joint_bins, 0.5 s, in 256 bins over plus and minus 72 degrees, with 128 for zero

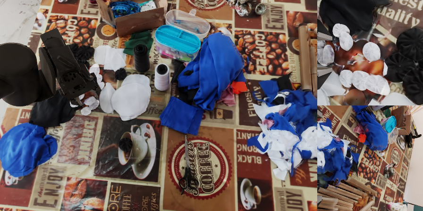R joints 23 -21 -63 -153 11 74 95, 252 -436 216, 73 31 -61, 38 -93 -1, 107. L joints 86 127 68 -105 170 6 69, 433 206 39, 1 0 -100, 49 -87 0, 45. Camera 153 3 711, 35 -1 -94, -1 -100 0

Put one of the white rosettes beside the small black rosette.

128 128 128 128 128 128 128 255 129 129 128 129 127 128 127 106
